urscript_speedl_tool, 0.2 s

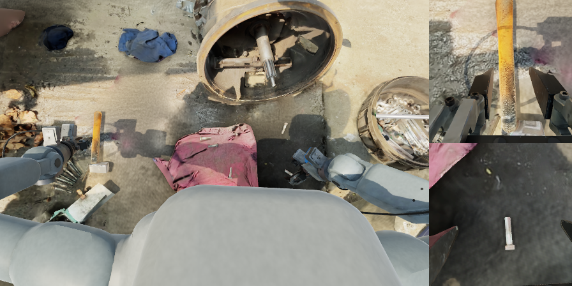R 303 1117 160, -27 95 17, 62 4 79, 101. L -491 1067 264, 0 89 46, 100 0 2, 37. Camera 1187, 0 97 22, 100 0 0

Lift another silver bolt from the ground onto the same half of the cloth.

speedl(in_tool([-0.089, -0.004, 0.011, -0.03, -0.17, -0.15]), a=5) # right
rq_move(0) # right
speedl(in_tool([0.000, 0.000, 0.000, 0.00, 0.00, 0.00]), a=5) # left
rq_move(160) # left
